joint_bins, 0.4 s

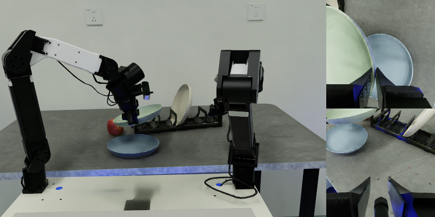R joints -20 49 40 -54 -47 -56, 219 -246 158, 52 58 -62, 74 -67 -1, 25. L joints -59 85 62 -37 -17 32, 237 26 129, 49 -25 -84, -87 -14 -47, 5. Camera -827 -90 467, 96 2 -27, 1 -100 -3

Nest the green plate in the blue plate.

128 128 128 128 128 128 76 115 120 104 125 110 150 0
